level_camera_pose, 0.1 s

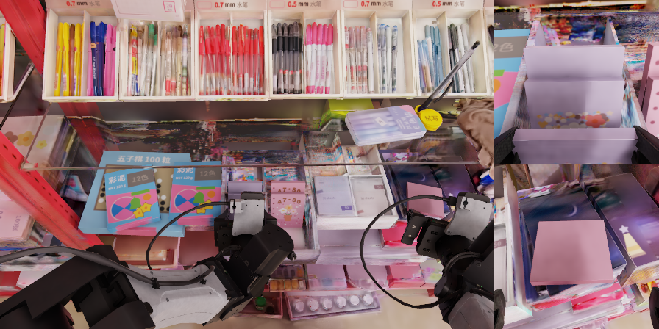R 386 604 292, 21 51 84, 97 1 -24, 97. L 2 634 316, -1 44 90, 100 2 1, 73. Camera 712, 1 82 58, 100 -1 0
R597651323521551584597501476097 L501658329499544590600502501073

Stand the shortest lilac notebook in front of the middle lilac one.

R597651323521551584597501476098 L502658330500544590600501499067
